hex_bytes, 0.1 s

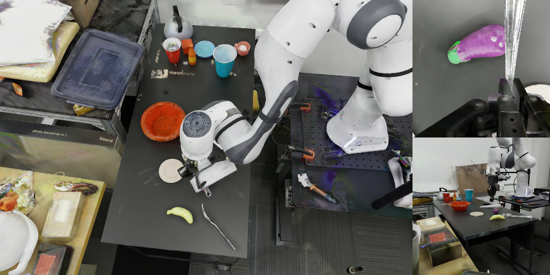R -38 964 360, -3 100 1, -86 -2 -51, 7. Camera 1064, -1 89 46, 100 1 0

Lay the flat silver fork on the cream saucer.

7318768257FA809826FED
